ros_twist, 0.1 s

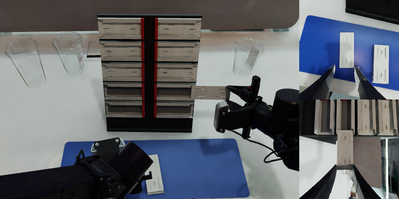R 503 -198 134, 84 46 -30, 34 0 94, 38. L 319 97 25, 47 10 -88, 20 -98 0, 52. Camera 8 10 708, 64 0 -77, -1 -100 -1

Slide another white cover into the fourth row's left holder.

right_twist: {linear: {x: 0.000, y: 0.000, z: 0.000}, angular: {x: 0.00, y: 0.00, z: 0.00}}
right_gripper: {position: 0.027}
left_twist: {linear: {x: -0.005, y: -0.002, z: 0.000}, angular: {x: 0.00, y: 0.00, z: 0.00}}
left_gripper: {position: 0.052}
